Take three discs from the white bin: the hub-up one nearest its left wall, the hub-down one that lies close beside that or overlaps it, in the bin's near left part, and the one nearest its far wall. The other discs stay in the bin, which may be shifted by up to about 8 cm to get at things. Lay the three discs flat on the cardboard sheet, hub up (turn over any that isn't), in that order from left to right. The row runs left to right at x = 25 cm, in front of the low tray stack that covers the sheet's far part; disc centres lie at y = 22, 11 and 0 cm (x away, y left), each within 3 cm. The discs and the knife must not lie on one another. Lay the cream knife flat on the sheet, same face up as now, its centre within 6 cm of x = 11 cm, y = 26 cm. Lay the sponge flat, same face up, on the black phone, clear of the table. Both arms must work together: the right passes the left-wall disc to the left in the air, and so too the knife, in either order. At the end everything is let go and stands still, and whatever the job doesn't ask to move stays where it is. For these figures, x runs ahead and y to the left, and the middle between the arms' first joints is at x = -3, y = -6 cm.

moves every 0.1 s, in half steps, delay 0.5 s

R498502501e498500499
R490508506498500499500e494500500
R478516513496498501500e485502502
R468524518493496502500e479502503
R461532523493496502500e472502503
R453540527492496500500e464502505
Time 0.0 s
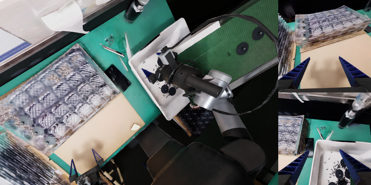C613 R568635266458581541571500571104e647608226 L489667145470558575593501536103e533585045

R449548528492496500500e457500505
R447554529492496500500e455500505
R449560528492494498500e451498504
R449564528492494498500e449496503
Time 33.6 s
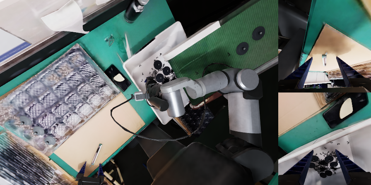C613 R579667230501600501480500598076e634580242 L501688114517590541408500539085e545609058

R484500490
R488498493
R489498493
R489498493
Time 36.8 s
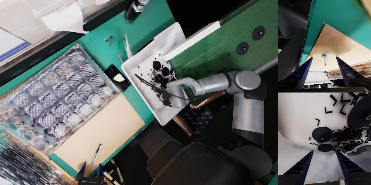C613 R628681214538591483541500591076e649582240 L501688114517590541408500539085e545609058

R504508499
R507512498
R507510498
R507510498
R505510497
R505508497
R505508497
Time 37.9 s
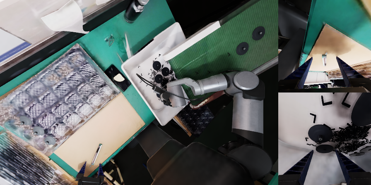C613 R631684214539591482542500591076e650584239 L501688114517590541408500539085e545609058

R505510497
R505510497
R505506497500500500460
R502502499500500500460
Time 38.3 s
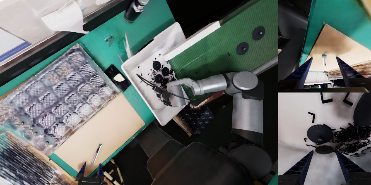C613 R631685214539591482542500591076e650584239 L501688114517590541408500539085e545609058

R500500500500500500460
R501500498500500500460
R501500498500500500460
hold
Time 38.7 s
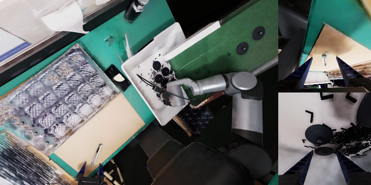C613 R632687213539591482542500591070e650585239 L501688114517590541408500539085e545609058

hold
hold
hold
hold
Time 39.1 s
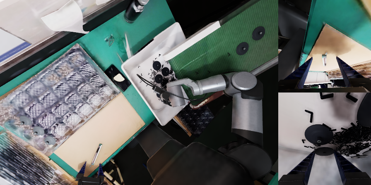C613 R632687213538591483542500591063e651584239 L501688114517590541408500539085e545609058

R467486499497500512490e505488503
R388442495490494539490e510458511
R306380492486486569490e512426518
R279332484488474584490e517410515
R319324472494468575490e519418507
R391374473499476549490e514444502
R457444489501488521490e506476500
R492488500
hold
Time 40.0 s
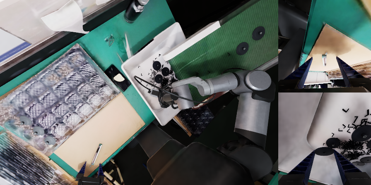C613 R606671211508597476532520593063e652576241 L501688114517590541408500539085e545609058

hold
hold
R473498493501494511490e496510501
R405490468502476540490e481536501
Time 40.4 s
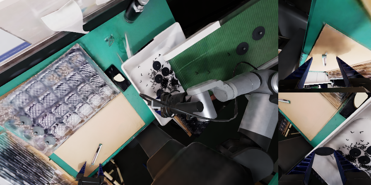C613 R587651207484595474512528595063e655566242 L501688114517590541408500539085e545609058

R328468431499456572490e467568499
R290428404502450594490e458590493
R294388404502456602490e463596484
R338372417503468590490e473582478
R403406453503486559490e482554483
R464456478500494525490e494522492
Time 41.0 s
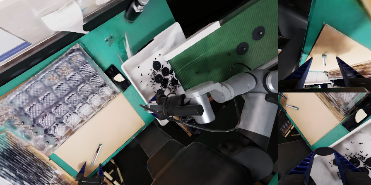C613 R573649203468590472494528596063e652571241 L501688114517590541408500539085e545609058

R495490497
hold
hold
hold
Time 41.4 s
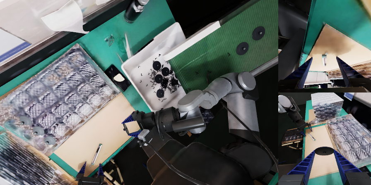C613 R536629186428557460455507589063e646588239 L501688114517590541408500539085e545609058

L504496518505504497500e495504505
L515484568520514493500e481518516
L530464628540528490500e464532534
L545436673557540488500e447542550
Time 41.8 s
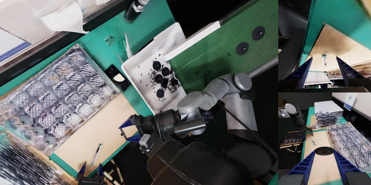C613 R533626184426552458453504588063e645590238 L501688114517590541408500539085e545609058

L558404694568548485500e435546565
L567372692576554487500e425544579
L569350669579556490500e423536587
L567340636577554492500e426526592
L560344601570550492500e431516589
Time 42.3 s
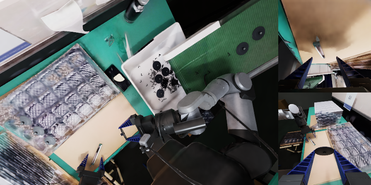C613 R533625184425552458453504588063e645590238 L506682132529578555415495552085e540614064

L548362569562542494500e441506580
L534394542547532496500e457500561
L519438522528518497500e476498537
L506478508511508499500e490500514
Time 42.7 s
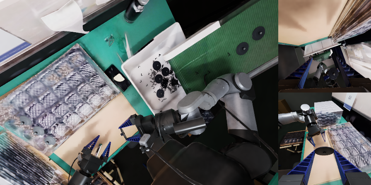C613 R533625184425552458453504588063e645590238 L520654169560538571438466570085e526622079

hold
hold
hold
hold
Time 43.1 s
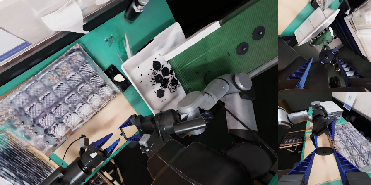C613 R533625184425552458453504588063e645590238 L528628182579508561454440566085e515623093

L504498501500500500470
L508498502500500500470
L509498505500500500463
L509498505500498500478e490490485
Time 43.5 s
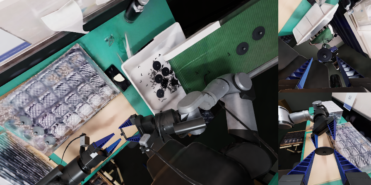C613 R533625184425552458453504588063e645590238 L529627183580506560456439565085e514623095

L509498506498498499483e486488482
L510502503498500499492
L511500505
L509498505
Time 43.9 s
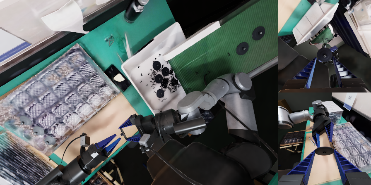C613 R533625184425552458453504588063e645590238 L530626183580506559456438565053e514623094

L511498505
L511498507e493496494
L511498507e493494494
L506500502
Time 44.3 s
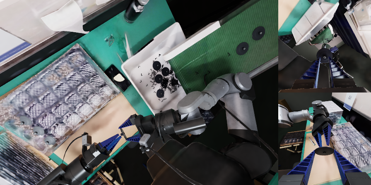C613 R533625184425552458453504588063e645590238 L531626184580506560456439565031e513622092

L504500501500500500470
L500500500500500500470
L500500500500500500484
L500500500500500500491
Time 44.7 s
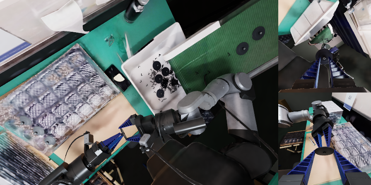C613 R533625184425552458453504588063e645590238 L533625185580505560455439565031e513622092

L500500500500500500491
L500500500500500500491
hold
hold
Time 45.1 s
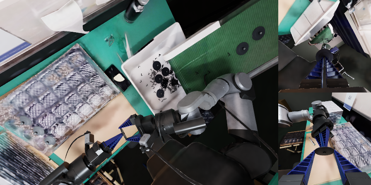C613 R533625185425552458453504588063e645590238 L534625185580506560455439565010e513621092

hold
hold
R500502500500500500514
R500502500500500500514
R500500500500500500513
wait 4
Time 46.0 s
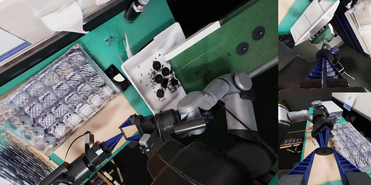C613 R533625185425552458453504588069e645590238 L534625185580506560455439565010e513621092

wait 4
L506508502494504507491e491496504
L514532502479514525491e468484512
L513556499464520548491e444470524
L494566498460520566491e430456531
L469562500461512570491e429450533
L453546504471504563491e443454528
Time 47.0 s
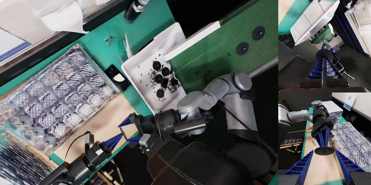C613 R533625185425552458453504588076e645590238 L534626185580507559456439566010e511621092

L462524502485500541491e464468517
L485506500495500517491e486486507
hold
hold
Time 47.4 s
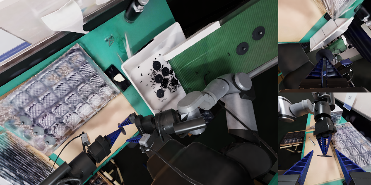C613 R533625185425552458453504588076e645590238 L533638185575550543485449585010e502615096

hold
hold
L500508500499502504491e499500504
L501528498499508512491e496498507
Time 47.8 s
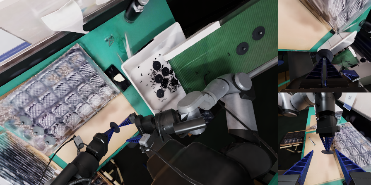C613 R533625185425552458453504588076e645590238 L527643185561571537497456590010e495609099

L503554495498516524491e493494512
L503574490497522534491e490492516
L500588485497530543491e489490520
L493594480499538549491e486488521
L486594476501546552491e486486521
L480588474502550554491e486484521
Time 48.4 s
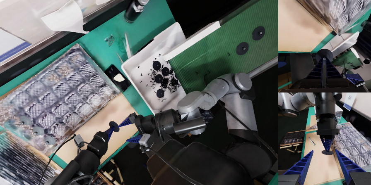C613 R533625185425552458453504588076e645590238 L527647185557575534504457590010e494609100

L473576476504552553491e486484521
L475564479506554549491e487484517
L474552481505552543491e488484515
L480540482505548536491e491486512
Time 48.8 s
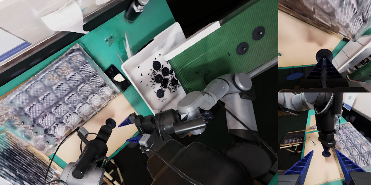C613 R533625185425552458453504588076e645590238 L525666182535591522538465586010e492606104

L483528487504540530491e491488510
L492518490503532521491e494492507
L495510495501520513491e497494505
L499504498501508504491e498498501
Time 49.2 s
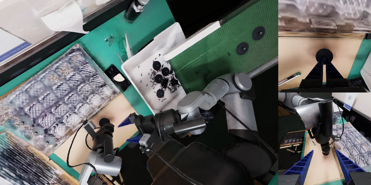C613 R533625185425552458453504588076e645590238 L518681178505598518576484563010e489603107

hold
hold
hold
hold
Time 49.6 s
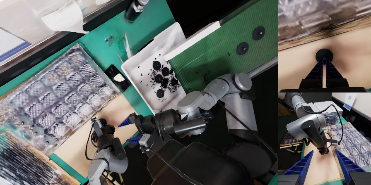C613 R533625185425552458453504588076e645590238 L515687176491597522591499541010e488601109

L500500500500500500540
L500500500500500500540
L500500500500500500540
L500500500500500500540
L500500500500500500530
L500500500500500500516
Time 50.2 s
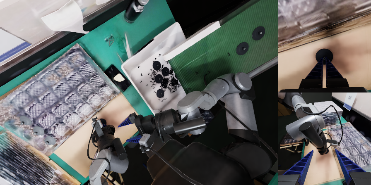C613 R533625185425552458453504588076e645590238 L515687176490597522592500539014e487601109

hold
hold
hold
hold
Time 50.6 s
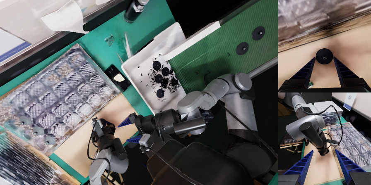C613 R533625185425552458453504588076e645590238 L515687175490597522592500539072e487601109

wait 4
R510514509498504491500e504496501
R543550532495516472500e518484503
R591590564490530445500e538468506
R635610582487542426500e550456505
R668608592487552418500e556448500
R686588587489556418500e557444497
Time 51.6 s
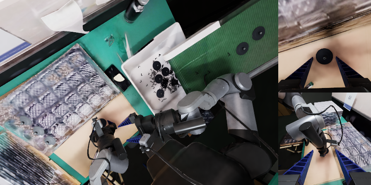C613 R533625185425552458453504588076e645590238 L515687176490597522592500539081e487601109

R682560571492554428500e552446493
R650534550495544443500e541456492
R597516526497526464500e524474494
R539506510500510485500e509490498
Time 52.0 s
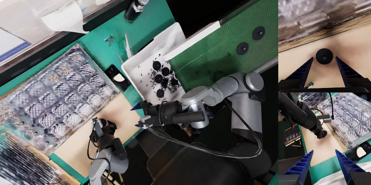C613 R555644198445578470484526595076e653582239 L515687176490597522592500539081e487601109

R508502500
hold
hold
hold
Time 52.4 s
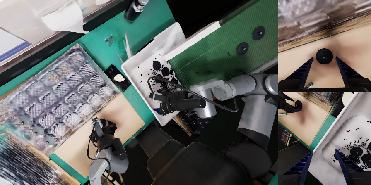C613 R588655211477595479530528591076e662573238 L515687176490597522592500539081e487601109

R508514502497508495500e498504499
R528546510493528480500e491514502
R557584519489550462500e480524505
R586608525491560450500e474530505
R603612525496560445500e472530505
R600592522503548449500e474526503
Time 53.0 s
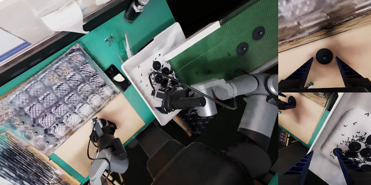C613 R591656212481596479535526590076e663572238 L515687176490597522592500539081e487601109

R570558517505530466500e483518502
R529522508501512488500e494506500
R505504503
hold
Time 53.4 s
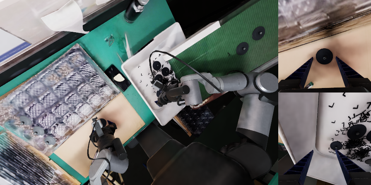C613 R604673216500597477570516569076e659576239 L515687176490597522592500539081e487601109

hold
hold
R502504501500500500460
R502508499500500500460
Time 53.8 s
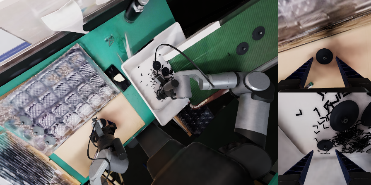C613 R616683218515596477584500555076e656580239 L515687176490597522592500539081e487601109

R503510497500500500464
R503512497500500500484
R503512497500500500494
R505510497
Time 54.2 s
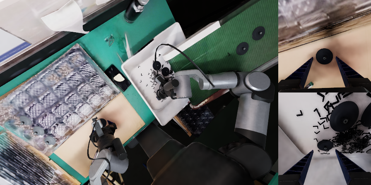C613 R616682218515596477584500555076e656579239 L515687176490597522592500539081e487601109

R505510495
R503508497
R501508496
R501510496
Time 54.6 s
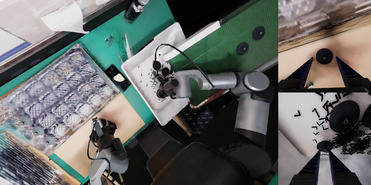C613 R616684218515596477584500555029e656580239 L515687176490597522592500539081e487601109

R503510495
R503508495
R503506497500498500472
R501504498500498500472
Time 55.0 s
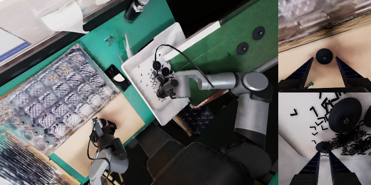C613 R617686218515596477584500555028e656581238 L515687176490597522592500539081e487601109

R501502498498500499485
R501502498498500499490
R499502498500500500490
R499502498500500500490
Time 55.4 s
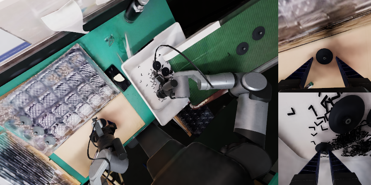C613 R617687218515596477584500555022e656581238 L515687176490597522592500539081e487601109

hold
hold
hold
hold
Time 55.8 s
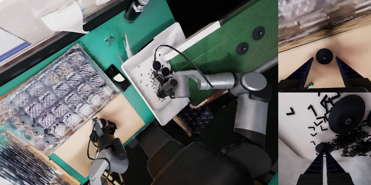C613 R618687218515596477584500555010e656582238 L515687176490597522592500539081e487601109

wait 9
R479486503501504498490e486498505
R427442511501514498490e459490516
R371388519501524498490e429476525
R347350513501524498490e410462526
R370350498499516498490e414458520
R419392495498508499490e443468512
R468454498e476484504
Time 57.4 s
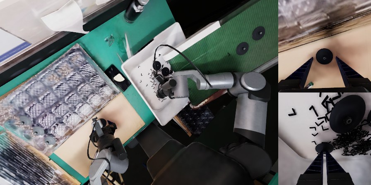C613 R615685218516596476585499552010e653581239 L515687176490597522592500539081e487601109

R494490500
hold
hold
hold
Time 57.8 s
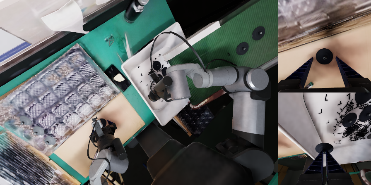C613 R589658218515595472592497539010e639575243 L515687176490597522592500539081e487601109

R485498496500504500490e485500500
R444500485501514498490e452502500
R394500470501524498490e410500495
R357498455503532497490e376494483
R340496447508538494490e357484468
R337494438512540493490e352474450
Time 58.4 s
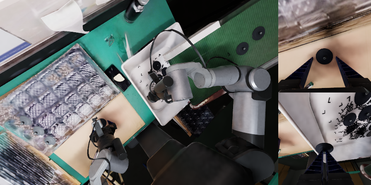C613 R587654218515595472593497538010e635574244 L515687176490597522592500539081e487601109

R349492439518538494490e362468434
R371492447519534497490e384468430
R401494459515528498490e416472436
R440496478510518501490e451482458
